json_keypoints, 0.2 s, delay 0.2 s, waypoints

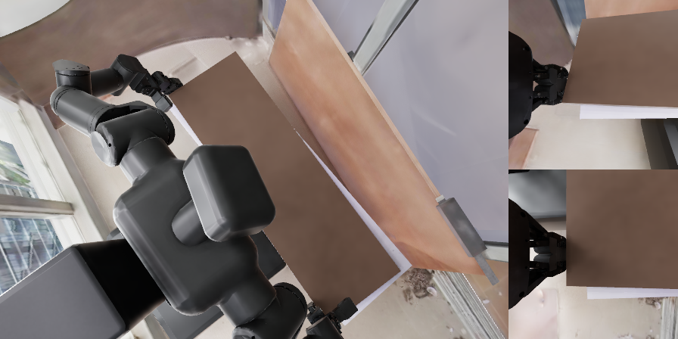R 76 -452 -3, 6 0 -100, -4 -100 -1, 0. L 180 577 1, 44 0 -90, -90 3 -44, 0. Camera 92 -62 1325, 10 13 -99, 79 -61 0
{"right": {"points": [68.9, -452.4, 116.9, 76.2, -442.1, -2.8, 75.4, -462.1, -2.9]}, "left": {"points": [126.2, 577.0, 108.8, 170.6, 577.4, -3.1, 188.5, 576.7, 5.8]}}

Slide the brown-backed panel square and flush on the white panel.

{"right": {"points": [78.2, -455.4, 119.5, 86.9, -445.2, -0.2, 86.1, -465.2, -0.3]}, "left": {"points": [122.2, 566.4, 106.6, 166.1, 564.4, -5.5, 184.1, 563.8, 3.3]}}
